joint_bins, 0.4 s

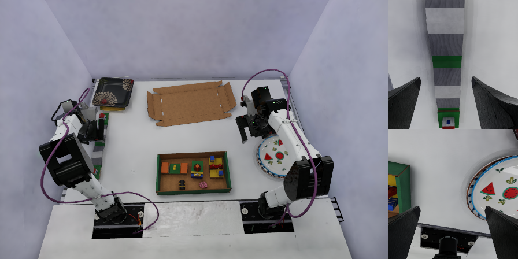R joints 8 85 75 -66 -2 -5, 273 -263 153, 24 6 -97, 23 -97 -1, 88. L joints 24 102 72 -41 7 21, 330 452 55, 33 2 -94, 6 -100 0, 71. Camera -158 4 953, 51 -2 -86, -3 -100 1

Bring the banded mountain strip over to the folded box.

128 128 128 128 128 128 243 127 134 122 140 128 127 197
